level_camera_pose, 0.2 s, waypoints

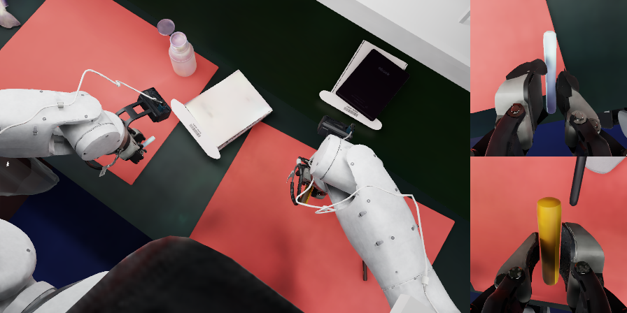R 169 949 181, -6 99 10, 91 10 -41, 18. L -218 943 256, 15 98 10, 63 -1 -77, 9. Camera 1029, 0 97 24, 100 0 0
R542737295494599510591510459018 L446736314515598510563499423009

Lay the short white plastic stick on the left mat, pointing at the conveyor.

R537742306495600509589508454000 L432741319510599514578501437000
